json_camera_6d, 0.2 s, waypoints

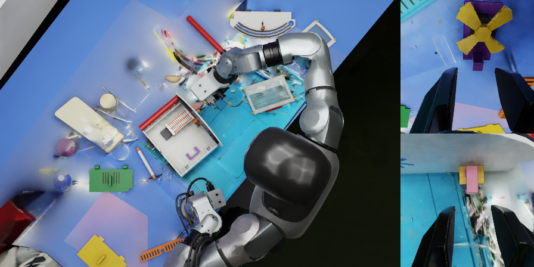R 16 -102 1175, -39 46 80, -62 -77 14, 32. L -39 216 1155, -22 26 94, 37 91 -17, 35. Camera 1206, 0 -18 -98
{"right": {"position": [0.016, -0.102, 1.175], "rotation": [-0.683, 0.438, -0.585, -0.619, -0.772, 0.145], "gripper": 0.032}, "left": {"position": [-0.039, 0.216, 1.155], "rotation": [0.903, -0.312, 0.295, 0.371, 0.913, -0.171], "gripper": 0.035}}

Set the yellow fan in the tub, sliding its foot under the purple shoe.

{"right": {"position": [0.015, -0.102, 1.174], "rotation": [-0.684, 0.441, -0.581, -0.618, -0.774, 0.140], "gripper": 0.032}, "left": {"position": [-0.039, 0.221, 1.169], "rotation": [0.909, -0.302, 0.288, 0.360, 0.917, -0.174], "gripper": 0.035}}
